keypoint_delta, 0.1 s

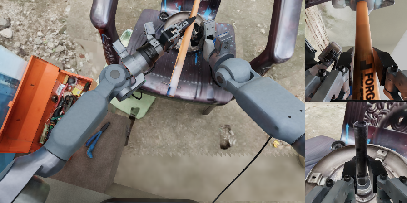R 155 676 442, -34 41 84, 93 2 37, 15. L 127 516 345, 79 -7 61, -4 -100 -7, 25. Camera 709, 1 98 19, 100 -1 0

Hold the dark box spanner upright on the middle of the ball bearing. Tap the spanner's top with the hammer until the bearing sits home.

R500500500504500501496500497 L500500500501525502499474498
